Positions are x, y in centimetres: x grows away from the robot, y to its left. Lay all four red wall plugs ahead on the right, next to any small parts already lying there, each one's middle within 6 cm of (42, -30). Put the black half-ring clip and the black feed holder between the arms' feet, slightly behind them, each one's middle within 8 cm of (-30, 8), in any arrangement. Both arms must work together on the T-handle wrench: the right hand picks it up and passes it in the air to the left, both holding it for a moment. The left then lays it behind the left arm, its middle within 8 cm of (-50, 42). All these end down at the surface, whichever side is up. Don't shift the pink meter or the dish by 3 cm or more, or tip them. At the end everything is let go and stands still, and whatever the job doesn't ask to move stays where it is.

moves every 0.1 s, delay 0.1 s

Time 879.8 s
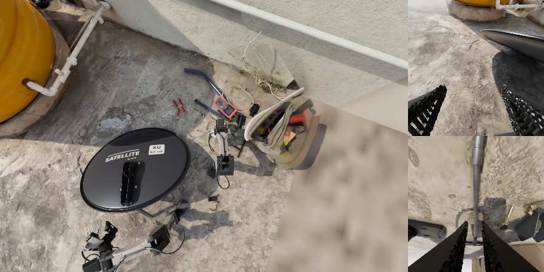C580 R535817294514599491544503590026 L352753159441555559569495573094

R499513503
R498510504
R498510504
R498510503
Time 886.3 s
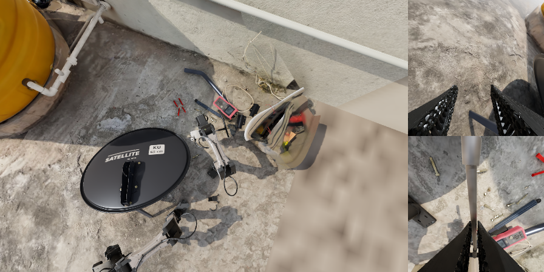C580 R499784301490599506470491595012 L370750129430571503474471592057

R480476507508481503490 L516501484500484496500
R483478502507484502490 L515501486499486496500
R483477501506485502490 L514501486499486496500
R485477500506487501490 L514500487499487497500
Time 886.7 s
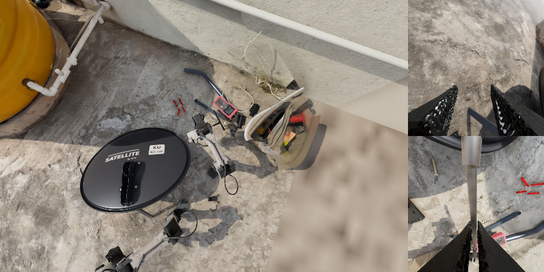C580 R493780303486599509453485587012 L373751126433574496462470588057

R489480500505490501490 L512499489499489498500
R491482499504492501490 L513498489498489498500
R492483498504493501490 L513499489498489497500
R492483498504493501490 L514499488498488497500
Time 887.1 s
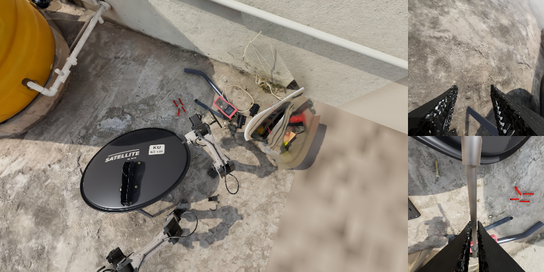C580 R489777302484598509445484582012 L375752124435575492455470584057

R492483498504493501490 L514499487498488497500
R493483499504494501490 L514498487498488497500
R495485500504496501490 L512497489498490498500
R497487501504497501490 L510496492497492499500
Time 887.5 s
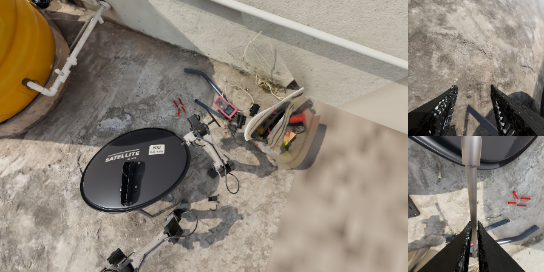C580 R487775301484598508440484579012 L377753122438577488448470580057

R498488502504498501490 L508495493497494500500
R498488503504498501490 L507494494496495500500
R497488503505498501490 L507495494496496500500
R497488503505498501490 L507495494496496500500
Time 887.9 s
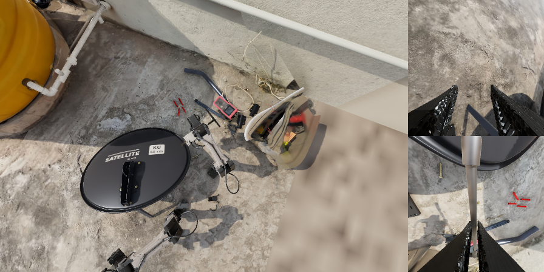C580 R487775300484598507440484578012 L377753122438578487445470578057

R498488503505499501490 L506495495497496500500
R498488504505499501490 L506495494497496500500
R498488504505499501490 L506495494497496500500
R498488504505499501490 L506495494496497500500
R498488504505499501490 L506495495496497500500
R499488504505499501490 L506495494497497500500
R499488504505499501490 L506495494497496500500
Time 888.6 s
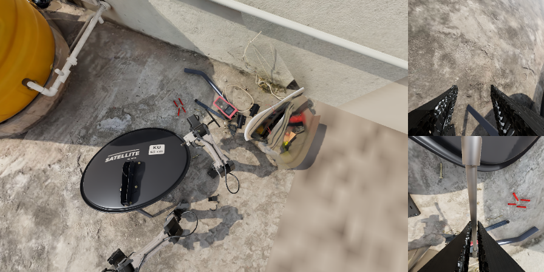C580 R487775300484598507439484578012 L377753122438578487445470578057

R499489504504499501490 L506495495497496500500
R500490503504499501490 L506495495496497500500
R500491503504499501490 L506495495496497500500
R500491503504499501490 L506495495496497500500
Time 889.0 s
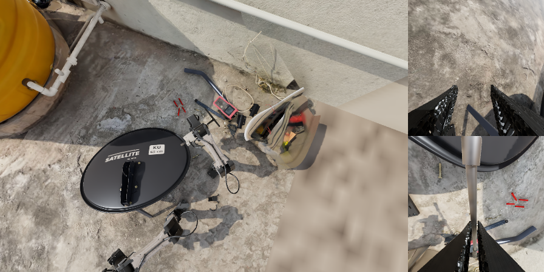C580 R487774301483598508439483578012 L377753122439578486445470578057

R500491503503500501490 L506495495497497500500
R500491503503500501490 L506495495497497500500
R500491503503500501490 L506495495497497500500
R500492503503500501490 L506495495496497500500
R500492503503500501490 L506495495496497500500
R500493502503500500490 L505495496497497500500
R500494502 L505496496497497500500
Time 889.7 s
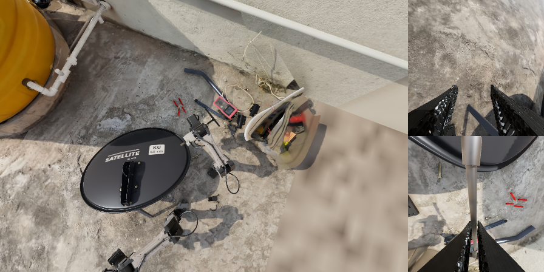C580 R487773301483598509439483577012 L378753121439578486445471578057

R500494502 L504496496497497500500
R500495502 L504496496497498500500
R500495502 L504496496497498500500
R500495502 L504496496497498500500
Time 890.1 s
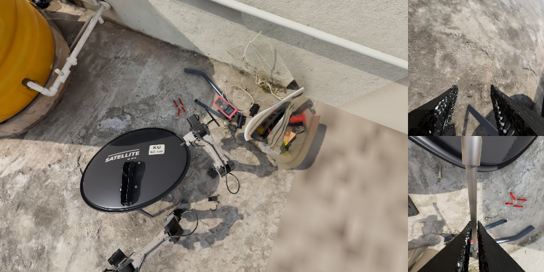C580 R487773301483598509439482577012 L378753121439578485444471578057

R500495502 L504496497498498500500
R500495502 L504496497498498500500
R501495502 L504496497498498500500
R501496502 L503496496497498500500
R501497501 L503496496497498500500
R501497501 L503496497497498500500
R501497501 L503496497
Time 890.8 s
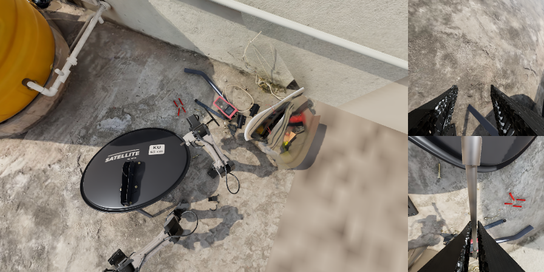C580 R486773301482598509439482577012 L378753121439578485444471578057

R501497501 L503496497
R501498501 L502496498
R501498501 L502495498
R502498502 L502496498
R502498502 L502495498
R498490494504497503490 L507497493499493499500
R495483487507494506490 L513498488499487497500
R491473478510490510490 L516499485500483496500
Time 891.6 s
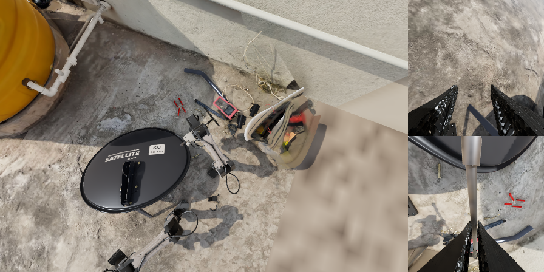C580 R486772300482598509438481576012 L379753120440579483442472576057

R489465472512488513490 L518499484500481496500
R489470474510489513490 L515497486499484497500
R487472473509488513490 L516498486499484497500
R484472473509487513490 L516498486499483496500
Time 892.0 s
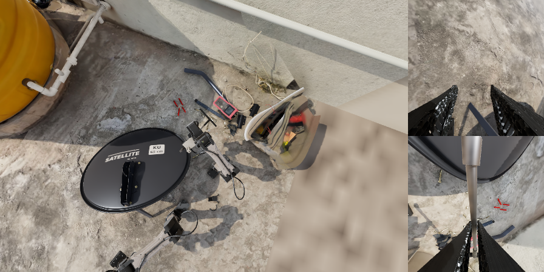C580 R483763292471594517433467566012 L383754117447581477430474567057

R484473475508487512490 L515498486499484496500
R483470474509487514490 L516498486499484496500
R482466474510487515490 L516501485499483495500
R482466476510488515490 L515502486499484495500
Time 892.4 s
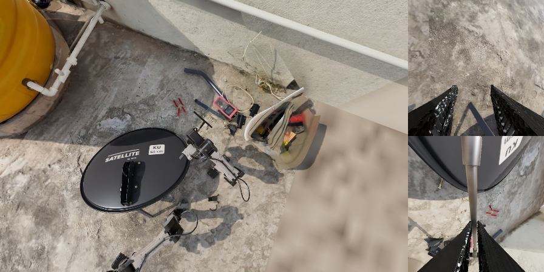C580 R479757284461590518428458555012 L386754115453583470421476556057

R481463475510488517490 L515503485499484495500
R481462475509488517490 L516503484499483495500
R481464476508490517490 L515503484499484495500
R481463474508490518490 L515504484500484495500
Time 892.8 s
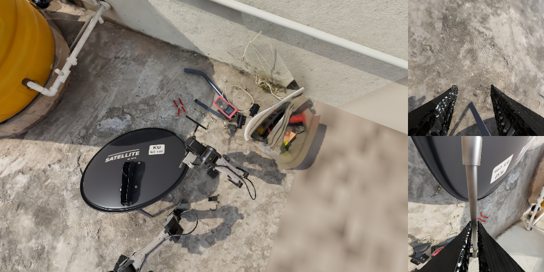C580 R475749273450585517424448540012 L390755112460585465413478545057

R482464472507490518490 L515505484500484495500
R481462471508490519490 L516505484500484495500
R482461472508491519490 L517505485499484495500
R483461472507492520490 L517505485499483494500
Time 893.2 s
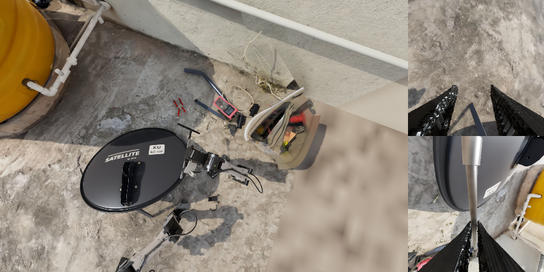C580 R472744260441580509423441525012 L394756109468586461408480533057

R484461473507493520490 L517505485499483494500
R486462472506494520490 L518506484499483494500
R487462471505495521490 L519505484499483495500
R488463470504496521490 L520504485499483495500
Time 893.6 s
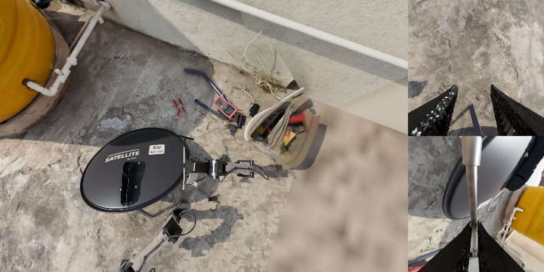C580 R470739246435576501425435508012 L398757106476587457403483519057

R490464471504496521490 L520505485499484495500
R492465471503497521490 L520506486499484494500
R493466472502498521490 L521506486499484494500
R497468472501499522490 L521507486499483494500
